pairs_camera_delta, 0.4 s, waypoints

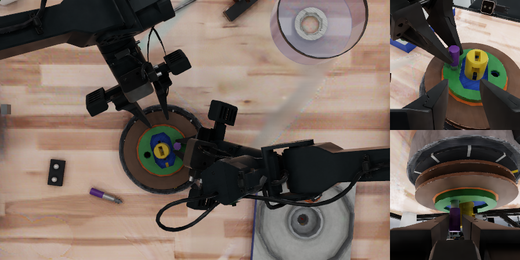R -24 30 745, -75 -17 64, -23 97 -1, 14. L -67 -22 729, 38 78 50, -90 45 -1, 28. Camera 856, 0 0 -100

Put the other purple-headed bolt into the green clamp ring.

R: position x=+5 y=+1 z=-4 grip=+14 | L: position x=-5 y=+10 z=-5 rotation rx=+1.7 ry=-0.4 rz=+0.0 grip=+1
